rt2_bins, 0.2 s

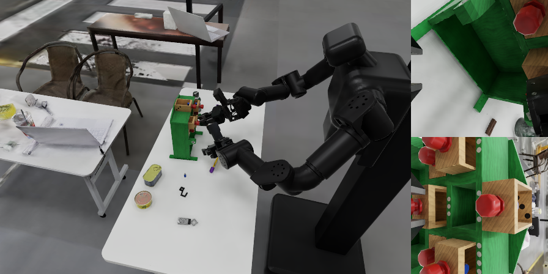R 598 -38 182, 88 10 -47, 11 -99 0, 29. L 546 39 66, 60 -48 -65, -62 -78 1, 33. Camera 330 950 1042, 17 -70 -69, -97 -24 0

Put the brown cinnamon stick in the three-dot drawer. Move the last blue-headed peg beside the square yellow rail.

0 119 127 128 128 128 128 171 130 136 126 129 132 138 174
